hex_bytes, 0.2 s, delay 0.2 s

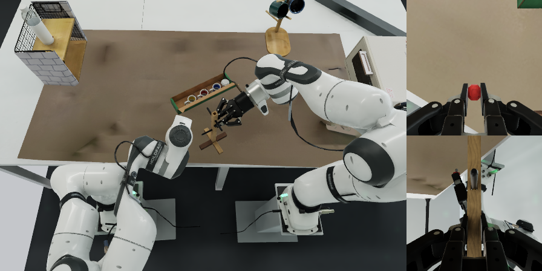R 50 889 448, -80 41 -44, 48 -1 -88, 19. L -124 1009 410, -16 94 31, 87 -2 48, 19. Camera 1079, 0 92 40, 100 0 0

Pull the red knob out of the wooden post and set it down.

800800800800800800FEB7E4802842800800800FEE
